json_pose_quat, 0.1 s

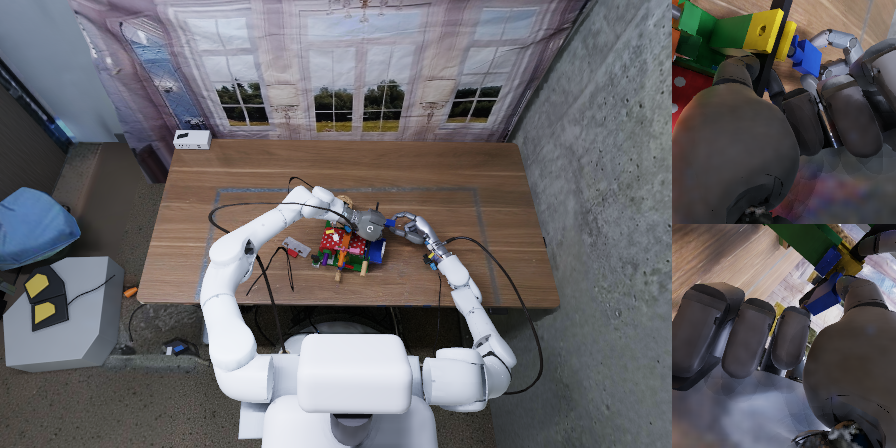R 573 -172 102, 15 96 -25, -96 20 21, 27, tips -65 -142 233, -62 -177 233, -26 -135 139, -12 -143 129, 5 -151 122. L 554 -102 102, 64 -22 -74, -26 -96 7, 6, tips -63 160 215, -63 174 215, -32 147 125, -13 153 117, 9 153 118. Camera -107 31 1335, 48 0 -88, 1 -100 1
{"right": {"position": [0.573, -0.172, 0.102], "rotation": [0.418, -0.445, 0.654, 0.448], "gripper": 0.027, "thumb": [-0.065, -0.142, 0.233], "index": [-0.062, -0.177, 0.233], "middle": [-0.026, -0.135, 0.139], "ring": [-0.012, -0.143, 0.129], "little": [0.005, -0.151, 0.122]}, "left": {"position": [0.554, -0.102, 0.102], "rotation": [0.079, 0.926, -0.108, 0.354], "gripper": 0.006, "thumb": [-0.063, 0.160, 0.215], "index": [-0.063, 0.174, 0.215], "middle": [-0.032, 0.147, 0.125], "ring": [-0.013, 0.153, 0.117], "little": [0.009, 0.153, 0.118]}}

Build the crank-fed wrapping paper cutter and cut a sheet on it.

{"right": {"position": [0.574, -0.166, 0.102], "rotation": [0.418, -0.444, 0.654, 0.448], "gripper": 0.001, "ring": [-0.012, -0.144, 0.129]}, "left": {"gripper": 0.000}}
